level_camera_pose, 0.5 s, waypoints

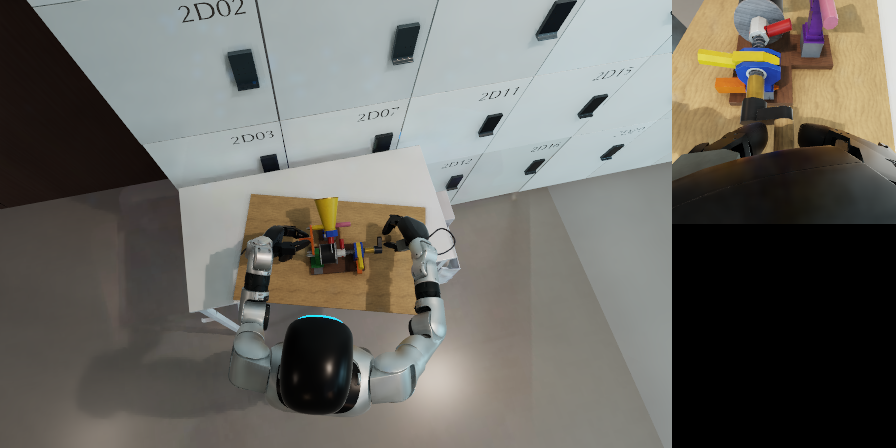R 159 1100 384, -71 70 -4, -8 -3 100, 23, tips -27 70 135, -27 99 127, -55 42 57. L -67 1066 366, 99 3 10, -9 66 75, 22, tips 26 66 128, 31 98 126, 56 43 50. Camera 1181, 1 93 36, 100 -1 0
R540775346429570496492497600023t500500500i500500500m500500500 L483767342599503510491566575022t500500500i500500500m500500500

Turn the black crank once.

R549768342428569499496498600030t500501500 L472766337599508509488561578029t500501500i500499500
